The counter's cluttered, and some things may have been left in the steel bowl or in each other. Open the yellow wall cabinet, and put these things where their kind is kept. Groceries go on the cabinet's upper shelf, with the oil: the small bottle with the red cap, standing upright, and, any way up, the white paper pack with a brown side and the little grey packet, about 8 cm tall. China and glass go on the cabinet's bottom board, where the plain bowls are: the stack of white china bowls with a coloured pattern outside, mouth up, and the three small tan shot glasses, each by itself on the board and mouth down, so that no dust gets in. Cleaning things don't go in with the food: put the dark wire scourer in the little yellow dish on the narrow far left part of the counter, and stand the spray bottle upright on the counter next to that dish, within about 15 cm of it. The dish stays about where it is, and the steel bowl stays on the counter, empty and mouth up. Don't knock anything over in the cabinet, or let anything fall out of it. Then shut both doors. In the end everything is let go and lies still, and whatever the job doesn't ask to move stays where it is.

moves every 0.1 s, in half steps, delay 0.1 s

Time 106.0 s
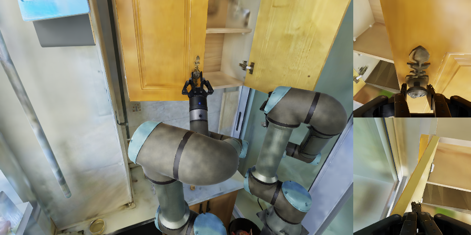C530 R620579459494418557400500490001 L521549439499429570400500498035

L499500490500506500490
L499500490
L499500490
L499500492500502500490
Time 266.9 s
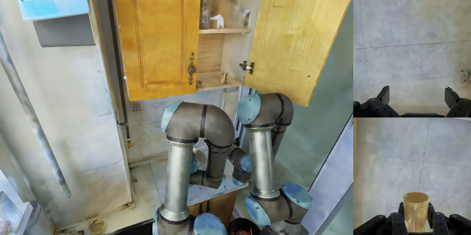C530 R550653473456505590513599501037 L499644471480501598402493480088

R502468500495500515490 L509530513492500497500
R502468500496500517490 L511530513490500497500
R502466500495500515490 L511528513490500497500
R502466500497498514490 L509528513490500497500
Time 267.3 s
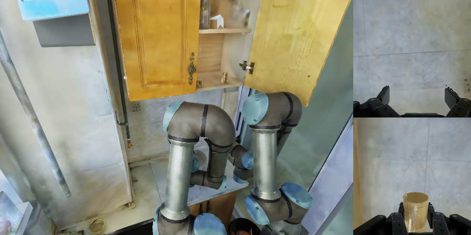C530 R551647473455504589504600498037 L501650474480508598402493480088

R502466500495498515490 L509526513492498497500
R502468500495498515490 L509528513492498497500
R502466500495500515490 L509528513492498497500
R502466500497500514490 L509530513492500497500
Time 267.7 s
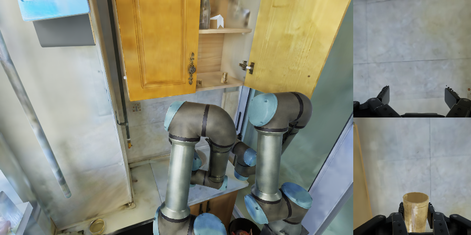C530 R551641473454502589495600495037 L502655476479514597402494479088

R502466500497500514490 L511530513492500497500
R502466498495498515490 L511530513490500497500
R504466500495498515490 L511528513490500497500
R504466500495498515490 L509526513492500497500
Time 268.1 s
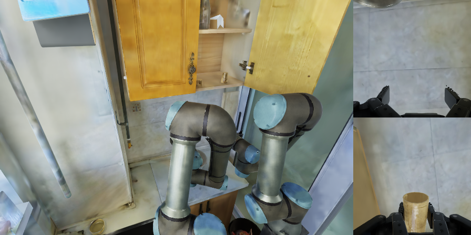C530 R551635473453500588485599492037 L504661478479520596402495479088

R502468500497500514490 L509526513492500497500
R502466500495500515490 L512528515492498497500
R502466500495500515490 L512528515490498497500
R504464500495498515490 L511528513492498497500
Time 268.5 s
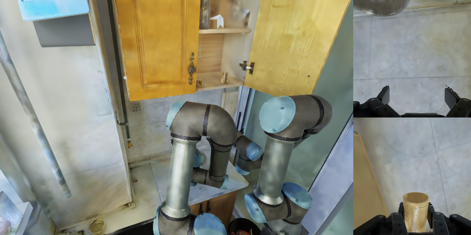C530 R552630473453498588476597489037 L505666481479526594402496479088

R504468500497498514490 L509528511492500497500
R504468500497498514490 L511528513492500497500
R502466498495498515490 L511530513490500497500
R502464500496498517490 L511530513490500497500
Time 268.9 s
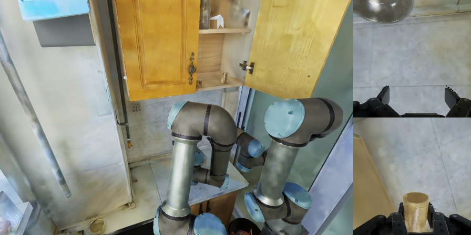C530 R552624473452496588468594486037 L507671483479532592402496479088

R504464500496498517490 L511530513492500497500
R504468500495500515490 L511528513492498497500
R504466498495500513490 L511528513492498497500
R502466500497500514490 L511528511492498497500
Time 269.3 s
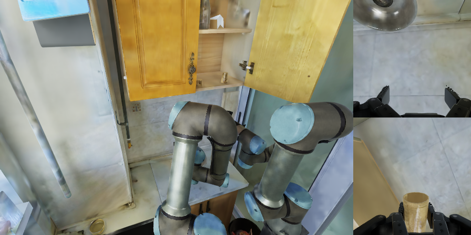C530 R553618472452495588459589483037 L509676485479537590402497478088

R502466500497498514490 L511528511492500497500
R504466500495498515490 L511530511490500497500
R504464498495498515490 L511530513490500497500
R504464500495498515490 L509530513492498497500
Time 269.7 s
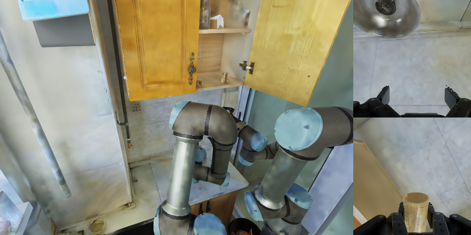C530 R553612472452493587451585480037 L511682487479543588403498478088

R504468500495498515490 L509528513492498497500
R504466500495498515490 L509528511492498497500
R504466498495498515490 L511528511492500497500
R504464500495500515490 L511530511492500497500
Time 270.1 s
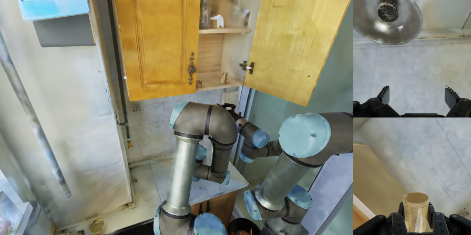C530 R554606472451491587444579476037 L512687489479548585403498477088

R504466500495500515490 L511530513490500497500
R504466500495498515490 L511528513490498497500
R504466498495498515490 L509528513492498497500
R504466500495498515490 L511528511492498497500
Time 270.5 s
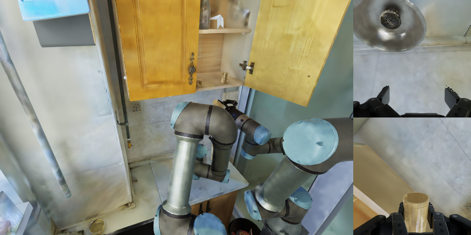C530 R555600472452490587437573473037 L514692492479554582403499476088

R504466500495498515490 L511530511492498497500
R502466500495498515490 L511528511490498497500
R504466500495498515490 L511530513492500497500
R504466500495498515490 L511528513492500497500
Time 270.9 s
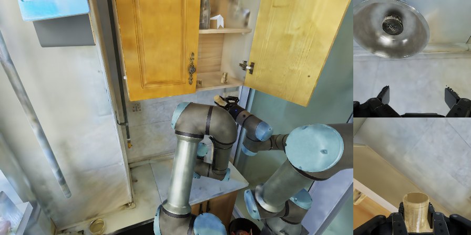C530 R555594472452488587430565470037 L516698494479559578403499475088

R504466500495498513490 L509530513492498497500
R502466500495498513490 L509528511490498497500
R504468502495498515490 L511530511490498497500
R504468502495498515490 L511530511492500497500
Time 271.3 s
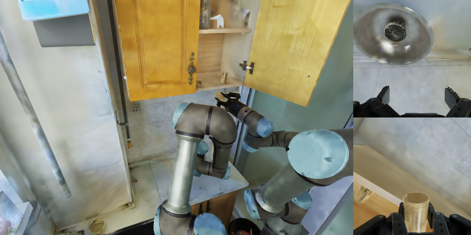C530 R556588472452487586426558467037 L518703496480564575403500474088

R504468502495498515490 L511530511492498497500
R502466502495498515490 L511530511492498497500
R504468502493498515490 L509528511490498497500
R502468504493498513490 L511528511490500497500
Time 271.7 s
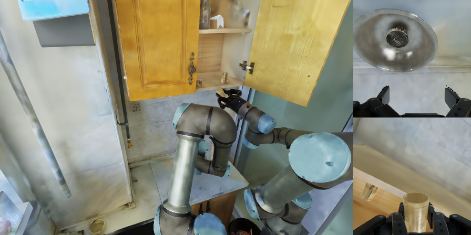C530 R557583472452485586421549464037 L520708498480568571404500473088

R503468506493498513490 L509528511492498497500
R501470508495498515490 L509530511492498497500
R503470506495498515490 L509530511492498497500
R503472506495498515490 L511530511490498497500
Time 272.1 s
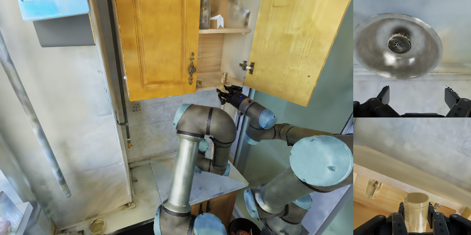C530 R557577473452484586417541461037 L522714500481572566404500472088

R503472506493498513490 L509528509492498497500
R501474510493498513490 L509528511492498497500
R499476514493498513490 L509528511492498497500
R498478516493498513490 L509530511490498497500
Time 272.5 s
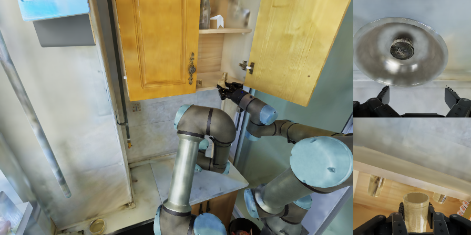C530 R557572475452484586415532459037 L523719502482576562404501471088

R498480516493496513490 L509530511490498497500
R497480514493496513490 L509530511490498497500
R498480516493496513490 L509530511492498497500
R496484520493498513490 L509530509492498497500
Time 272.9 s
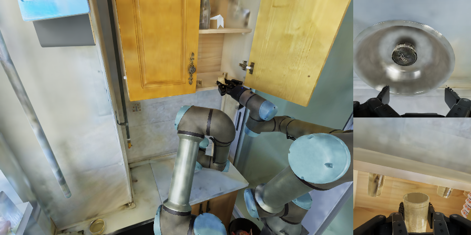C530 R557569478452484586413523456037 L525724504482580557405501470088

R496488522491498513490 L509530509492498497500
R494494523491496513490 L509530511490498497500
R494492523491496513490 L507530511490498497500
R492494525491496513490 L507530511490498497500
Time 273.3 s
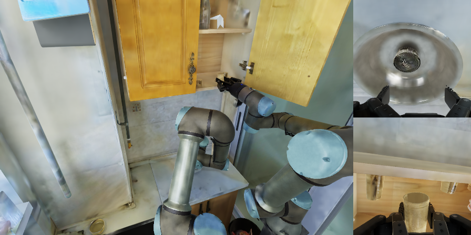C530 R556567482451484586413513453037 L527730506483584552405501469088

R494492523491496513490 L507530509490498497500
R490496525495496509490 L507528507492498499500
R487500527497498506490 L505526508492498499500
R485504530 L505526506494500499500
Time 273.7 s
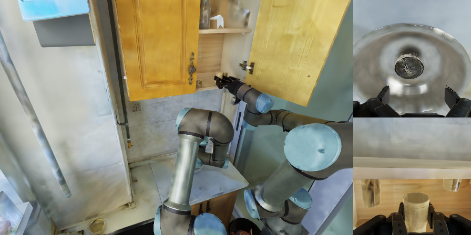C530 R555566486450485585413505450037 L528735508484587546406500467088

R486504525496498504490 L507524507494500497500
R488504523 L505522506494498497500
R488502521496498504490 L503520506494498499500
R490502519 L502518504494498499500
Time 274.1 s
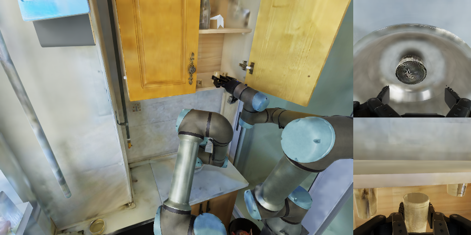C530 R552567491450486585414502450037 L529739509485589543406500467088

R490502517 L502516504
R493502513 L502512504
R493504511 L500512502498500498500
R497506506 L500512504
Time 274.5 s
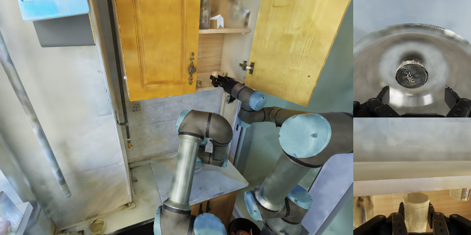C530 R551567494450486585414500450037 L529742509485590540406500466088

R495508507 L500514504496500498500
R497506506 L500514502
R495508507 L500512502496500500500
R497506506 L500510502
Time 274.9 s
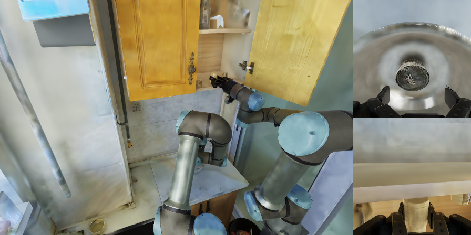C530 R550569495450486585414500450037 L530744510486591539406500466088

R496506504 L500508502
R498504504 L500508500498498498500
R496504504 L500508502
R496504504 L500508502
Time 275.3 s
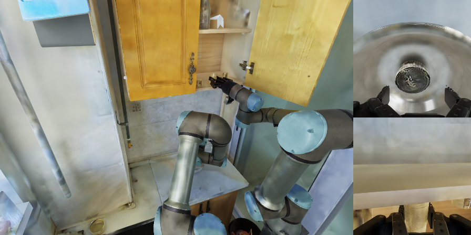C530 R550570496450486585414500450037 L530745510486592538406500466088

R496502504 L500506502
R498502502 L500506502
R498502502 L500506502498500500500
R498504502 L500506502
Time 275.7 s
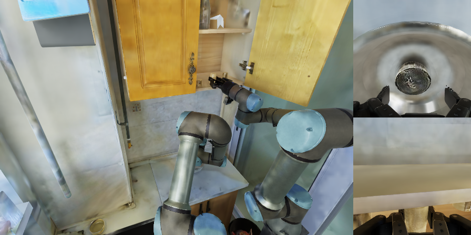C530 R549570497450486585414500450037 L530747510486592537406500465088

R498504504 L500506502
R498504504 L500506500
R498504502 L500506500
R496504502 L500504502498500498500
